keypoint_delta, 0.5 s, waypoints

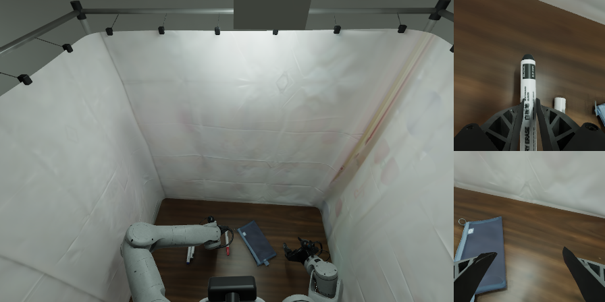R 296 1085 421, -24 59 77, 96 3 27, 82. L -83 1190 529, 4 88 48, 97 -15 20, 16. Camera 1250, -1 72 69, 100 2 0

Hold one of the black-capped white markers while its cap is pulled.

L564497509469494512506495505
